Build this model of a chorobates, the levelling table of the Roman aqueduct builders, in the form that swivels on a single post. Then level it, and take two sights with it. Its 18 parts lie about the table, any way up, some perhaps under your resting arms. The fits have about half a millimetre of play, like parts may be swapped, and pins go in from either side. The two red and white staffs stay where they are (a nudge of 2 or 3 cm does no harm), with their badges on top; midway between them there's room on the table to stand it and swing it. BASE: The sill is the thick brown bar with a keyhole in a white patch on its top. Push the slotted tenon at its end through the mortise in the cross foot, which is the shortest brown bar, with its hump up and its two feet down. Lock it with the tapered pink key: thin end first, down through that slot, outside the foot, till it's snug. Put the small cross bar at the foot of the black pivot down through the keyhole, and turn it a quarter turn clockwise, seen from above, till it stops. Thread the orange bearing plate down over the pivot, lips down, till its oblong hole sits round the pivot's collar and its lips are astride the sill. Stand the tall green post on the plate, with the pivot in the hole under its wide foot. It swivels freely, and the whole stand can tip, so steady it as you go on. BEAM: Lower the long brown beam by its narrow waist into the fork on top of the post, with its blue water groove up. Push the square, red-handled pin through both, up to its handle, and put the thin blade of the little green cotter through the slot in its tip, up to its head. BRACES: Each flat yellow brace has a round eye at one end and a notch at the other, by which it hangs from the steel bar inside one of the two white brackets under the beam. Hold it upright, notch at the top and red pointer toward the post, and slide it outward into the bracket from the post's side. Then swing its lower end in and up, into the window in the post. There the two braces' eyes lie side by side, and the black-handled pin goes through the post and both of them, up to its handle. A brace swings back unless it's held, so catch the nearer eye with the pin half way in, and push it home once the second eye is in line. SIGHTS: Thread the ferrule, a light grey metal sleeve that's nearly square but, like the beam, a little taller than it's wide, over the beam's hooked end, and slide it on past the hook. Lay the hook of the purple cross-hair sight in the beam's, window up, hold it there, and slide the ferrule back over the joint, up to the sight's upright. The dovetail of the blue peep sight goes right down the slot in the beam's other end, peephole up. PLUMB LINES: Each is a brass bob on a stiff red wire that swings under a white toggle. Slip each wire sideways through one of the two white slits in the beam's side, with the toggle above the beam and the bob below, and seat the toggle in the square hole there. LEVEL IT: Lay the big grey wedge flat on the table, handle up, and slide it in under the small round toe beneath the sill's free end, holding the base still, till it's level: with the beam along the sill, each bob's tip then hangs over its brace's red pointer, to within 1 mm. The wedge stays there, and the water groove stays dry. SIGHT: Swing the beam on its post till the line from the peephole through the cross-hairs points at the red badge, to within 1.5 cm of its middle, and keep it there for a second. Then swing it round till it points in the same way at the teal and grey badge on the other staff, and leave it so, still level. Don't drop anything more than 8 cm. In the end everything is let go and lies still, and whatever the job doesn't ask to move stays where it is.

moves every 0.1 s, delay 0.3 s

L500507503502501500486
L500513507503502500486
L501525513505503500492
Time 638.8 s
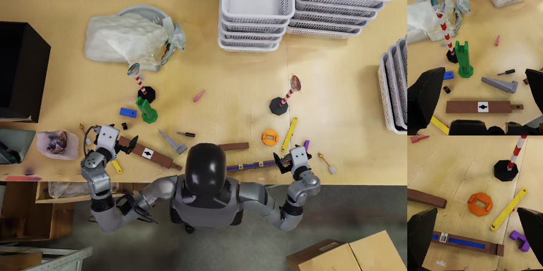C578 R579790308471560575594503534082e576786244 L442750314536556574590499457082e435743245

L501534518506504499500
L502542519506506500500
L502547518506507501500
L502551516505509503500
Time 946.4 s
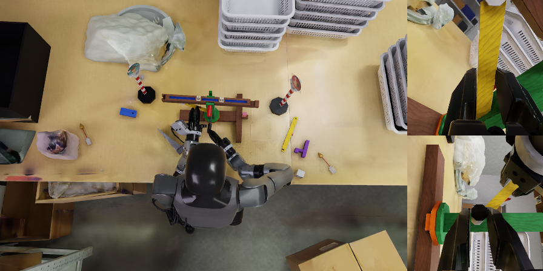C578 R507812331434504575495400501015e574787285 L496798350507499600567426495018e472809264

L497501501
L498500501
hold
hold
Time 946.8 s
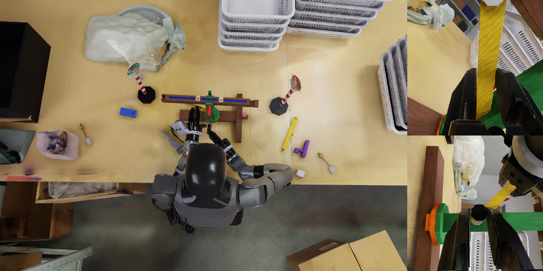C578 R507812330434504575495400501015e574787285 L495798350507499600567426495018e472809264

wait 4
R501500500500496501490
R503500500499492501490
R502500501499494501490
R501500502
R500499502
R501499502
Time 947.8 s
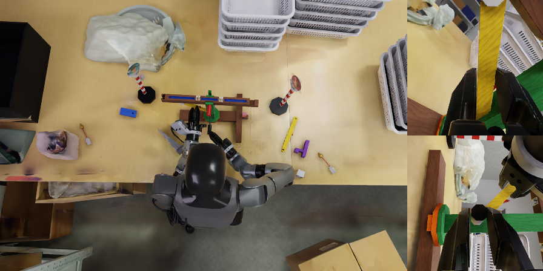C578 R508812329430505571495400501015e575786285 L495798350506499600567426495018e472809264

R501499502
R501499502
R501499502
R501499502
R501499502
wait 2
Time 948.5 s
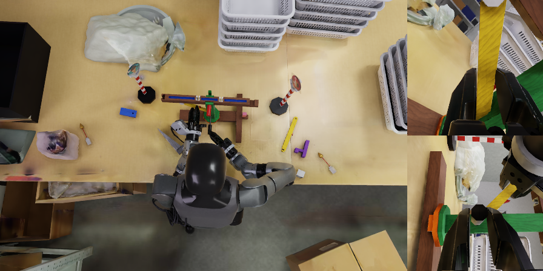C578 R508812329429505571495400501015e576785286 L495798350506499600567426495018e472809264

hold
R501500503
R501500504
R501500504
R500500504
R500499504
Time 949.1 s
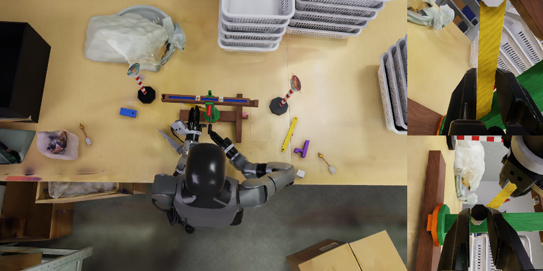C578 R508812330430504571495400502015e576785286 L495798350506499600567426495018e472809264

R500500504
R500500502
hold
hold
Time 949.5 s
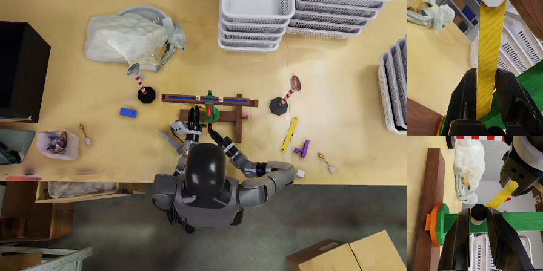C578 R508812331430504571495400501015e576785286 L495798350506499600567426495018e472809264

hold
R500500502
R500500504
R501500505
R500500505
R500500505
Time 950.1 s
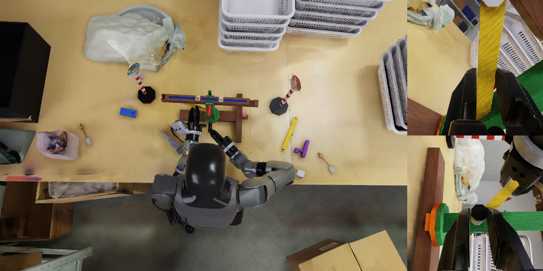C578 R508812332430504571495400501015e576785286 L495798350506499600567426495018e472809264

R501500505
R501500505
R500500505
R501500504
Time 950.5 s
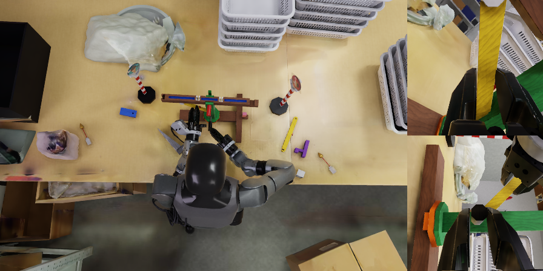C578 R508812333429504571495400501015e575784287 L495798350506499600567426495018e472809264

R500500503
hold
hold
hold
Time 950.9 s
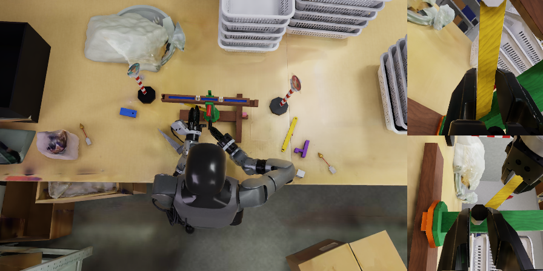C578 R508812334429504571496400502015e575784288 L495798350506499600567426495018e472809264

hold
R500500500500500500526
R500500500500500500526
R500500500500500500520
hold
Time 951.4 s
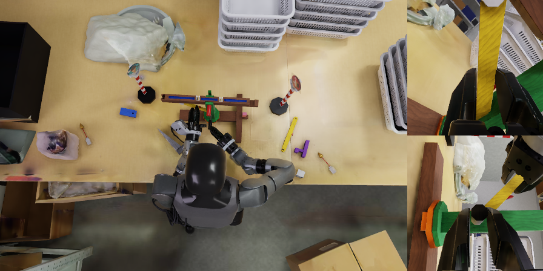C578 R508812334429504571495400502017e575784288 L495798350506499600567426495018e472809264

hold
hold
L500500500500500500526
L500500500500500500526
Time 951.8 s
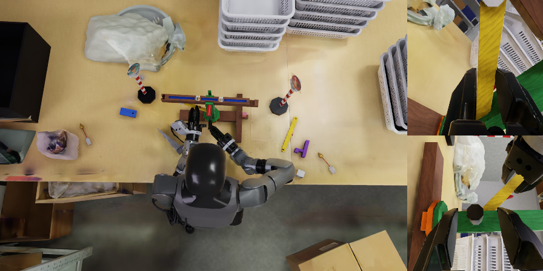C578 R508812334429504571495400502039e575784288 L495798350506499600567426495018e472809264

L500500500500500500520
hold
hold
hold
R505500494500500500521
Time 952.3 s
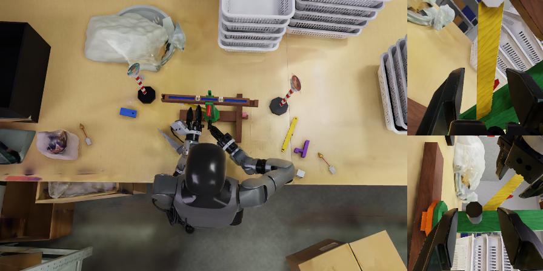C578 R508812334429504571495400502039e575784288 L495798350506499600567426495042e472809264

R510499489500500500521
R518498481500499500511
R521497476
R516494487499497496500
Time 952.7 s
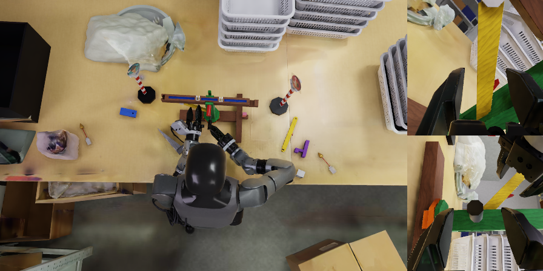C578 R509812334430505571495400502053e576783287 L495798350506499600567426495042e472809264

R509492499498495493500
R509491510495493488500
R514494515492492484500
R521498517490493480500
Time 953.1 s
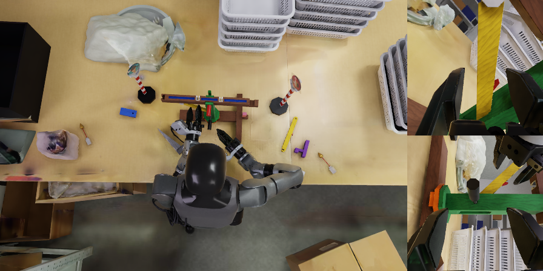C578 R517811330430507571492400502059e581778283 L495798350506499600567426495042e472809264

R526502517489493478500
R538509515488495474500
R545513514487496472500
R554518510486497471500
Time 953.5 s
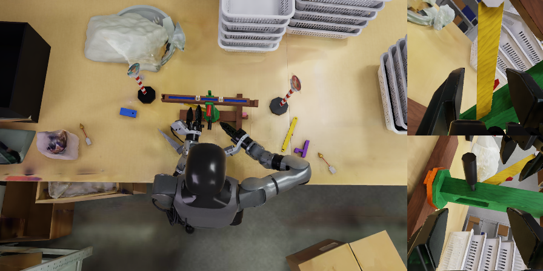C578 R522808336427527563470405506059e584766286 L495798350506499600567426495042e472809264

R561523506485499470500
R569524501486501469500
R572523498487502468500
R575521492487504468500
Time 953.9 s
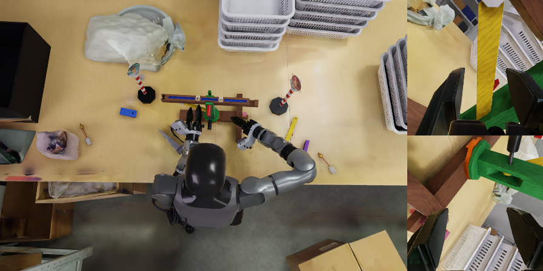C578 R537812341437558552440421515059e585755286 L495798350506499600567426495042e472809264

R577519488487505469500
R574515483488506471500
R571512481489507473500
R559508481491506478500
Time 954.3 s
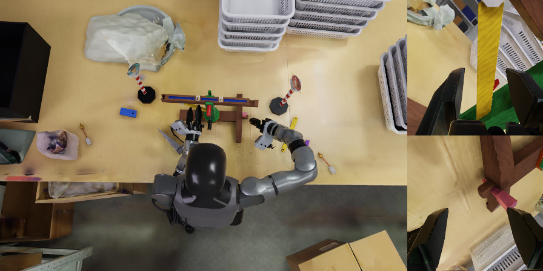C578 R560819340464584541416452525059e585752286 L495798350506499600567426495042e472809264

R549505483492506482500
R538503485494505487500
R531502487496505489500
R525500490497504492500
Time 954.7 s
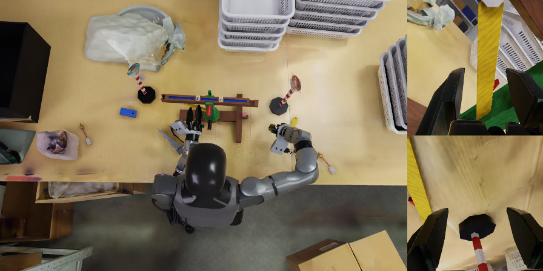C578 R580824334493595531407482533059e585751285 L495798350506499600567426495042e472809264

R521500492498503493500
R518500493498503495500
R516500494499503495500
R513500495499503497500
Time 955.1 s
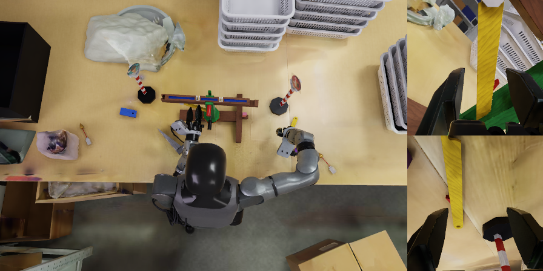C578 R588825330504596526407494536059e585750284 L495798350506499600567426495042e472809264

R510500497499503498500
R508499498
R507500498
R506500499
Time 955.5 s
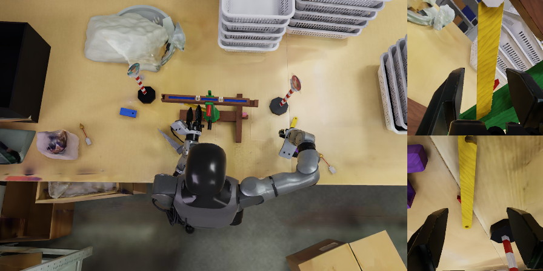C578 R591825329507597525407497537059e586750283 L495798350506499600567426495042e472809264

R506499499
R506499499
R505499499
R506499499
R506499499
R505499499
R505499499
R505499499
R506499500
R506499500
R506499500
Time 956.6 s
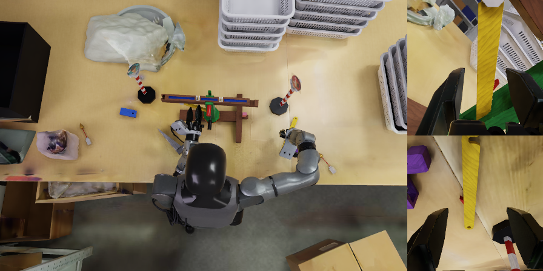C578 R592825328508597524407498538059e585750283 L495798350506499600567426495042e472809264

R506499500
R506499499
R509506501500502498483
R511513502500503498483
R514518502500504498490
R513519503500504498500
R513516503501503498500
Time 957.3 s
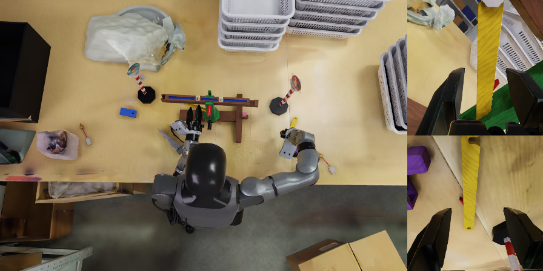C578 R592827328508597524407499538048e585751284 L495798350506499600567426495042e472809264

R512512502501503498500
R511508501501502498500
R509507500
R509504500
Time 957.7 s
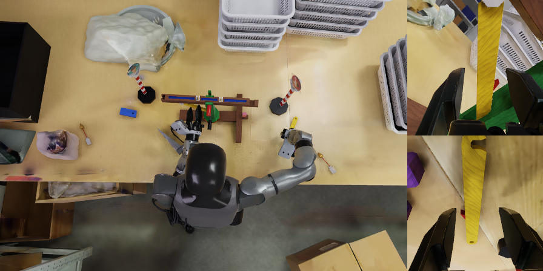C578 R593834329509597523408499540043e584755288 L495798350506499600567426495042e472809264

R508501499
R508499499
R507499499
R508499498
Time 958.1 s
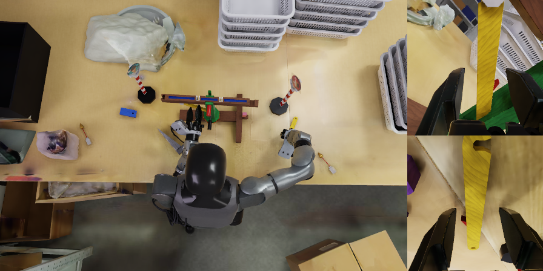C578 R594836330509597523408499540043e584757289 L495798350506499600567426495042e472809264

R508499498
R508499498
R508499498
R507499498
R506499499
R504500499
R504500499
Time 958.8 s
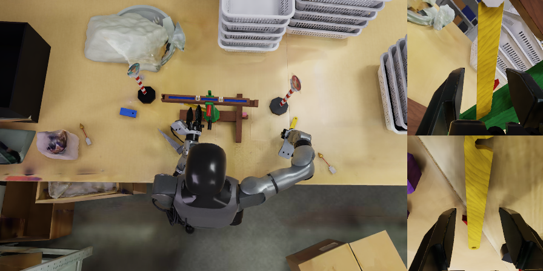C578 R594836330509597523408499540043e584757289 L495798350506499600567426495042e472809264

R503500499
R503499499
R503499499
R503500499
R503500499
R503499499
R503499499
R503499499
R503499500
R503500500500501499460
R503500500500501499460
R502500500500501500472
R501500500500500500483
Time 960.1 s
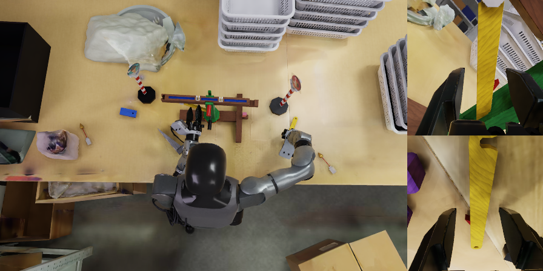C578 R595836330510597523409500541036e584757289 L495798350506499600567426495042e472809264

R501500500500500500483
R500500499500500500483
hold
hold
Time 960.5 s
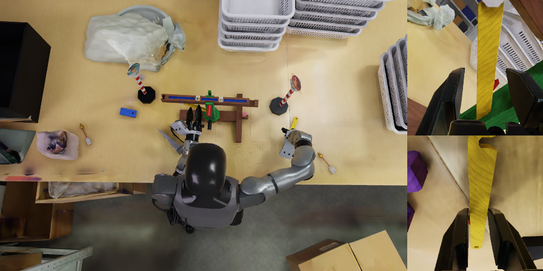C578 R595836330510597524409500541017e584757289 L495798350506499600567426495042e472809264

R502500500
R502500500
R502500500
R502500500
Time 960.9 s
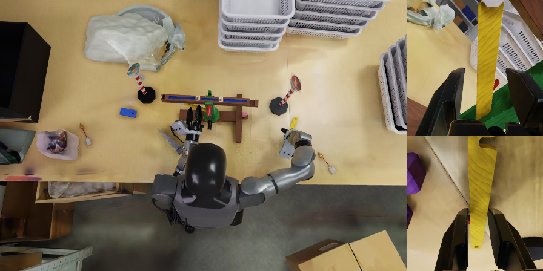C578 R595836330510597523409500541017e584757288 L495798350506499600567426495042e472809264

R502500500
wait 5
R500493500 L500500492
R500493500e501495498 L500500492e496499495
R498487500 L500498487
R499491500e501494497 L499497492e493499496
R497485499499501503490 L498497482
